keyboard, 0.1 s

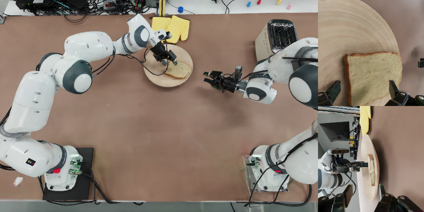R 247 945 520, -83 29 48, 25 96 -14, 51. L 58 986 628, 57 76 -31, 66 -65 -38, 85. Camera 1041, -2 94 35, 100 2 0

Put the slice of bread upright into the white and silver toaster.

R> a5 f3 w4 L> d5 s3 x1
